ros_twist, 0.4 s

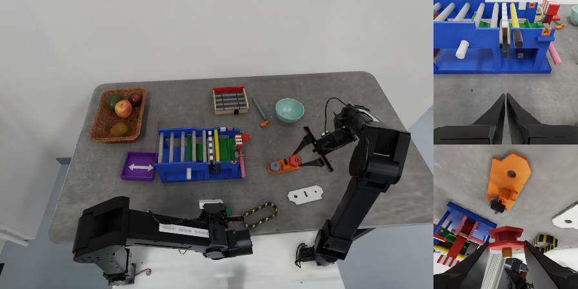R 302 -291 100, -2 70 -71, -88 -35 -33, 41. L 165 19 107, 87 -2 -49, -2 -100 -1, 0. Camera -134 23 865, 57 -4 -82, -8 -100 -1

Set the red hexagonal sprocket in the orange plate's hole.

right_twist: {linear: {x: 0.016, y: -0.036, z: -0.042}, angular: {x: -0.03, y: 0.57, z: -0.38}}
right_gripper: {position: 0.000}
left_twist: {linear: {x: 0.000, y: 0.000, z: 0.000}, angular: {x: 0.00, y: 0.00, z: 0.00}}
left_gripper: {position: 0.000}
